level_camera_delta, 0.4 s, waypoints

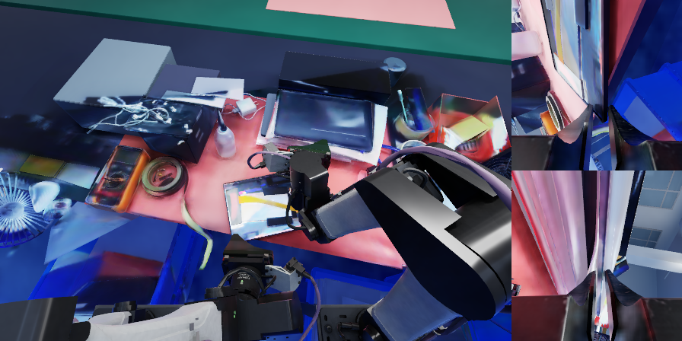R 166 487 336, 18 25 95, 4 -97 24, 10. L -43 547 106, 11 56 82, 10 82 -57, 16. Camera 558, 0 88 47, 100 0 0

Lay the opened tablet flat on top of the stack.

R501501500499500498490 L502504476498514501484
